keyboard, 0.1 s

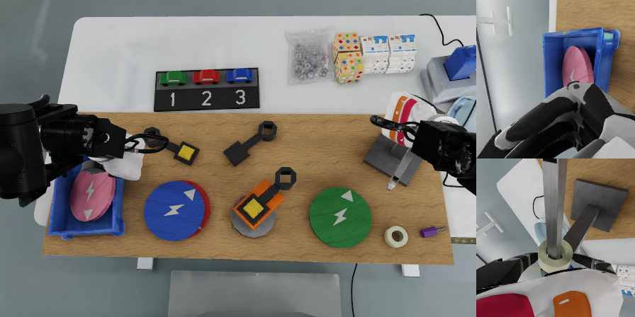R 310 663 291, 64 75 16, -71 50 49, 43, tips -25 113 190, -27 174 197, -32 130 140, -50 131 138, -69 135 136. L -297 712 236, -74 67 -3, 67 74 3, 28, tips 25 123 190, 26 171 195, 33 132 139, 50 134 137, 68 137 135. Camera 875, -4 94 35, 100 4 0

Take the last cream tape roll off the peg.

R> a8 f1 s11 x43 L> z6
